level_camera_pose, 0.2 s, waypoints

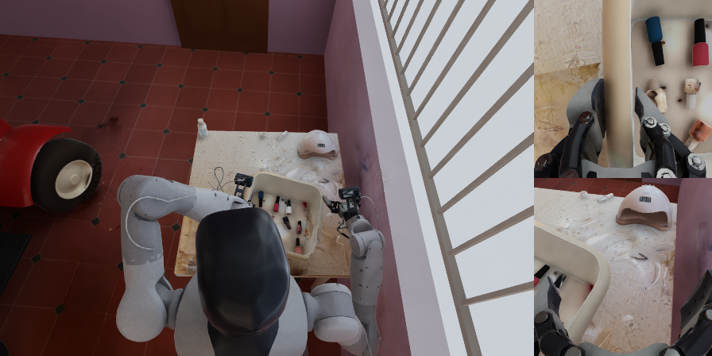R 310 1012 557, -23 25 94, 97 1 23, 126. L -64 1067 539, 8 80 60, 98 5 -20, 27. Camera 1213, 2 85 52, 100 -2 0
R577753389477525594597501523126 L484767385508580560598505480027

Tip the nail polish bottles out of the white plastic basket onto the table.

L480764395512579561595509470000
